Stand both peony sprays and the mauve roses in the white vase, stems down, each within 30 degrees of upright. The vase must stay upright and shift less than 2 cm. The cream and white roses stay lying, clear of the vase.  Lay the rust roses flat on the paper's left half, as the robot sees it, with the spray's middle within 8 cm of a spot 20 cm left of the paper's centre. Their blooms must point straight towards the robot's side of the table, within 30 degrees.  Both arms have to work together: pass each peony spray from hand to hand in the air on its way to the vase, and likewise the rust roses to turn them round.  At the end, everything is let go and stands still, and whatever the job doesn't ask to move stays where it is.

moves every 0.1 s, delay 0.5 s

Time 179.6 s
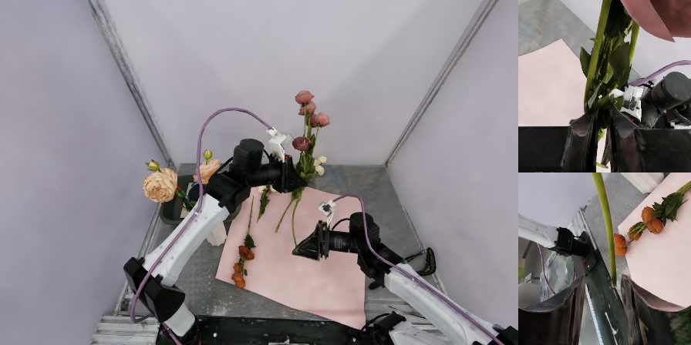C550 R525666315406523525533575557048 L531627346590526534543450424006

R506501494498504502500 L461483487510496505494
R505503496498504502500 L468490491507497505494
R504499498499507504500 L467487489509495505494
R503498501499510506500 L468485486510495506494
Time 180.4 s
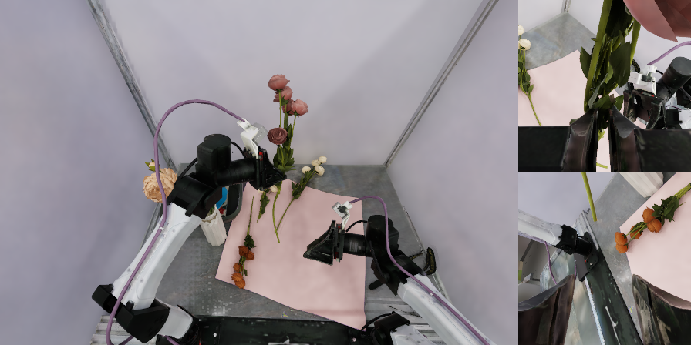C550 R531661312405518527531574560059 L513613343588520543547462420006

R501493505501515509500 L461482486513490507494
R501493504501513508500 L467486488510491506494
R502489506502514509500 L468485486511491506494
R502491508501515509500 L471489488509492506494
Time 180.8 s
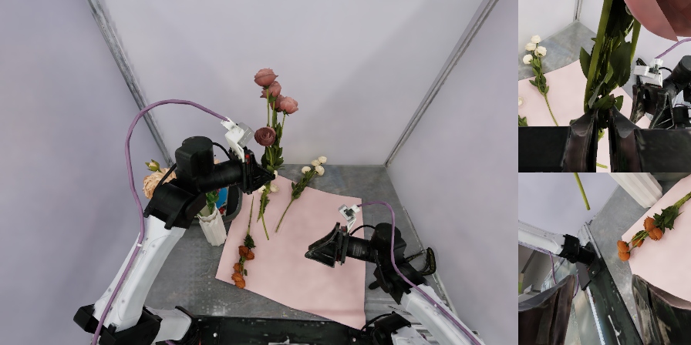C550 R532658311407511534531574560059 L505606338586516548551473418006

R502493507500515509500 L472492490508491507494
R503493507500514509500 L474494492507492506494
R504491508501516510500 L478496493506493505494
R504490509502517511500 L480499495504494505494
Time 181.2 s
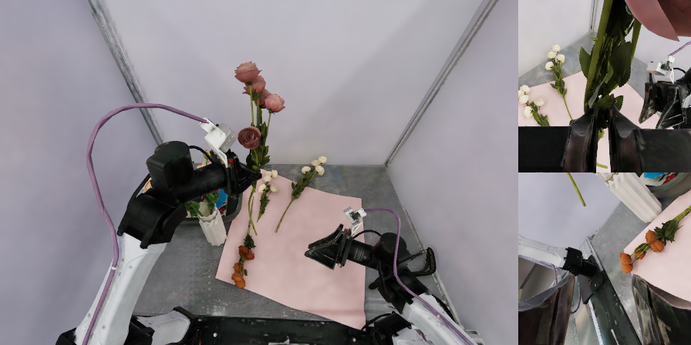C550 R532655311410503543531573560059 L497600334582512555557484419006

R504490508502517511500 L483500497503494504494
R505492510501515509500 L487503499501495504494
R507493511500515509500 L490504501501496503494
R507494511500514509500 L492504501500496503494
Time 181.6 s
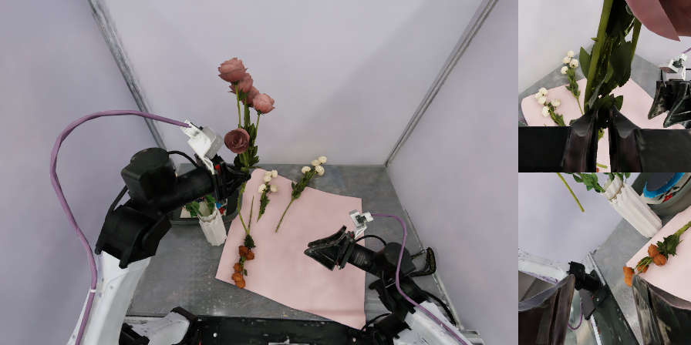C550 R532652311414496551532574560059 L491596330579510560561492421006

R506495508500514509500 L492504502500496503494
R506497508500512508500 L493504502500496502494
R506496507500512507500 L493504502500497502494
R507497508500511507500 L494503501500497502494
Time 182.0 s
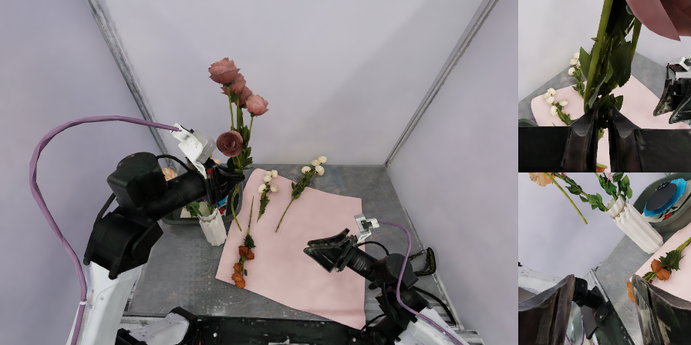C550 R531648311420487558532573560059 L489595328578509562562496422006

R506499507499509505500 L496504501
R506502507498507504500 L498504501
R506504506498506503500 L500503501
R505505505498505503500
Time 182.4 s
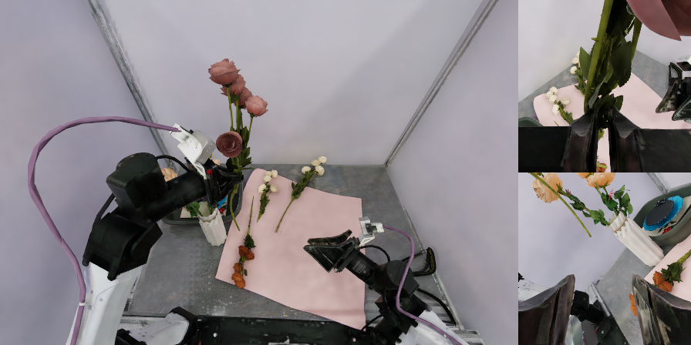C550 R531646311425481563532573560059 L488595329577510563564497423006

R505505504498504502500
R504506503498504502500
R503505502498503502500
R502503501
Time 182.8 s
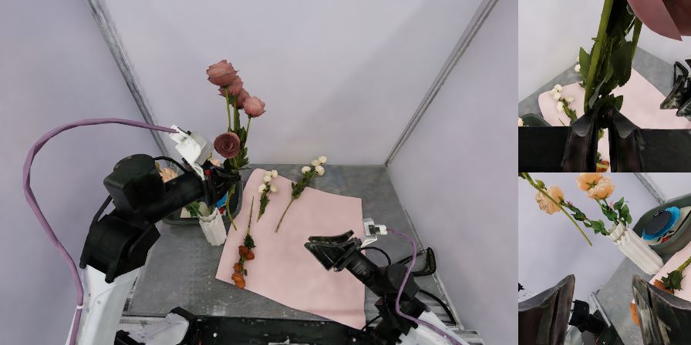C550 R532644312428478566532574559059 L486595329575511565565498424006

hold
hold
hold
hold
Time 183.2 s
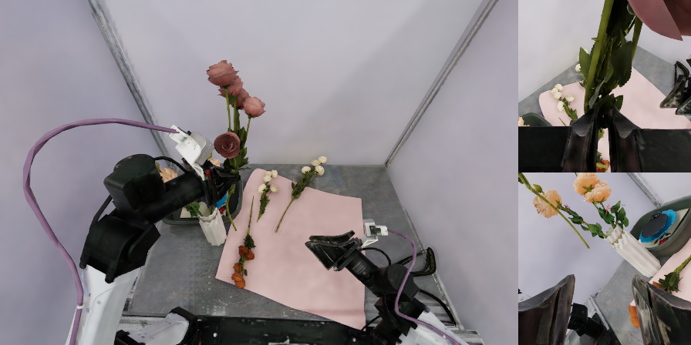C550 R533646313431478569533574558059 L486595329575511565566498425006

hold
hold
hold
hold
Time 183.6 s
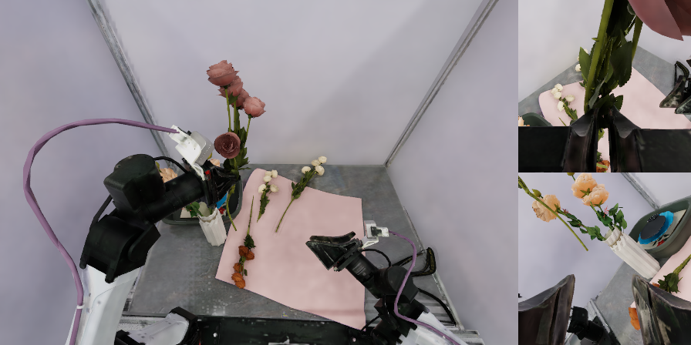C550 R533645313432477570533575557059 L486596329575511565566498425006

L498499502501499500494
L495499504503497500494
L489500507506492501494
L484498510510488501494
L476495513515483502494
L471492516519480502494
L467490516521477502494
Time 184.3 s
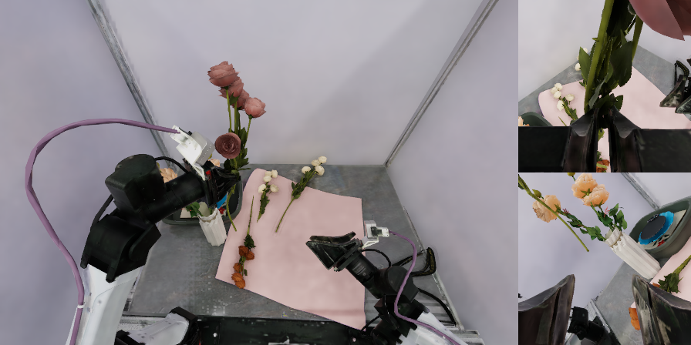C550 R533646313432477570533575557059 L486597329575512565566497425006

L464489516521475502494
L463488514520475502494
L463487512520475501494
L465488510518477501494
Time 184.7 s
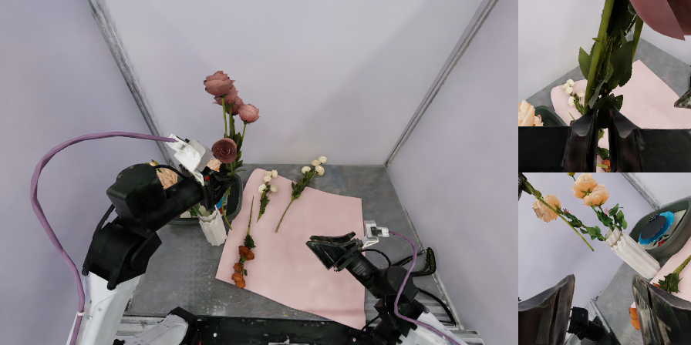C550 R533646313432477570533575557059 L481600331566509575575504434006

L468490507516479500494
L474493505513483500494
L480497503511486499494
L490505502509491500494
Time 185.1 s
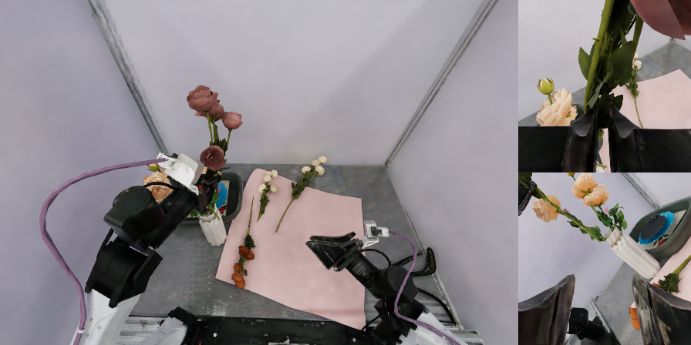C550 R533646313432477570533575557059 L471602334547498588587516454006

L497513502508495500494
L503521501507497501494
L506526501507498501494
L507528503508498500494
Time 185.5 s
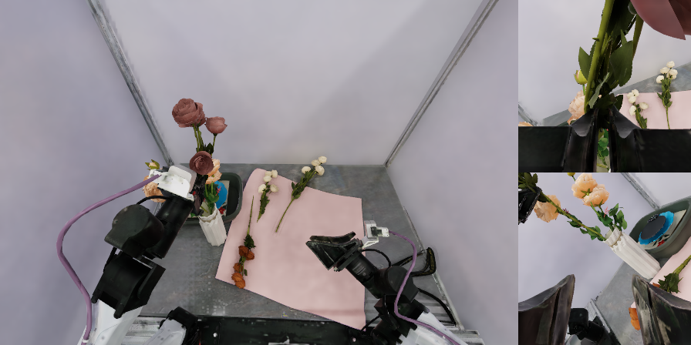C550 R533646313432477570533575557059 L463604336531489594594521472006

L506529505508497499494
L503518505508497499494
L501516507507496497494
L498516509507496496494
